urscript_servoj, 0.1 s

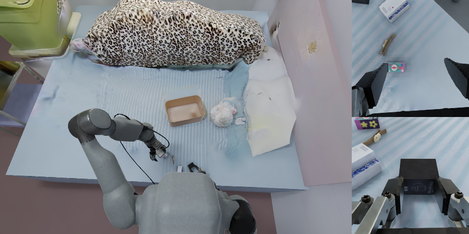R joints -106 67 19 104 2 9 -16, 263 -82 18, 71 53 -47, 60 -80 0, 36. L joints -56 -64 130 -111 -40 -8 30, 295 130 140, -22 -24 -95, -75 66 1, 70. Camera 39 33 1354, 41 1 -91, 5 -100 1
servoj([-1.8488, 1.1728, 0.3344, 1.8206, 0.0268, 0.1492, -0.2715]) # right
rq_move(164) # right
servoj([-0.9849, -1.1186, 2.2645, -1.9380, -0.7001, -0.1450, 0.5255]) # left
rq_move(76) # left

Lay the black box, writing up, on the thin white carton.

servoj([-1.8502, 1.1712, 0.3358, 1.8252, 0.0274, 0.1482, -0.2721]) # right
rq_move(182) # right
rq_move(67) # left
